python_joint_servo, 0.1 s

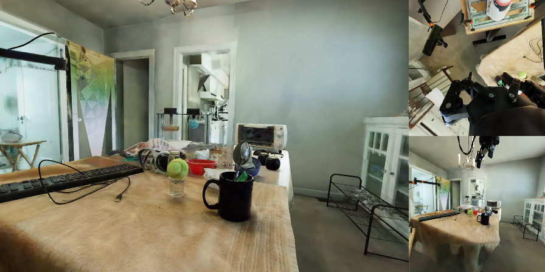R joints -11 -19 -9 -117 -8 91 -9, 384 -183 417, -15 -4 -99, 17 98 -6, 88. Camera 244 -309 233, 67 74 -9, 74 -67 4
arm.servo_j([-0.188, -0.326, -0.166, -2.038, -0.143, 1.586, -0.161])
arm.gripper.move(0.088)

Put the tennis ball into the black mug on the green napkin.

arm.servo_j([-0.174, -0.327, -0.145, -2.075, -0.130, 1.628, -0.130])
